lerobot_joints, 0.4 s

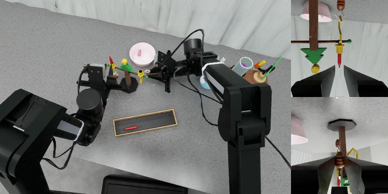R joints 14 149 112 -32 -60 -64, 481 21 95, -4 89 -46, -100 -2 5, 16. L joints -16 116 32 78 -14 -5, 448 168 174, 99 -4 -14, 3 100 -6, 18. Camera 133 12 743, 36 2 -93, 11 -99 2
{"right_j1.pos": 13.8, "right_j2.pos": 148.7, "right_j3.pos": 112.5, "right_j4.pos": -31.5, "right_j5.pos": -59.7, "right_j6.pos": -64.2, "right_grip.pos": 19, "left_j1.pos": -16.4, "left_j2.pos": 115.8, "left_j3.pos": 31.7, "left_j4.pos": 78.2, "left_j5.pos": -14.0, "left_j6.pos": -5.3, "left_grip.pos": 21}

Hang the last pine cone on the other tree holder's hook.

{"right_j1.pos": 14.2, "right_j2.pos": 157.2, "right_j3.pos": 118.3, "right_j4.pos": -26.9, "right_j5.pos": -70.2, "right_j6.pos": -82.9, "right_grip.pos": 0, "left_j1.pos": -16.4, "left_j2.pos": 115.8, "left_j3.pos": 31.7, "left_j4.pos": 78.2, "left_j5.pos": -14.0, "left_j6.pos": -5.3, "left_grip.pos": 20}
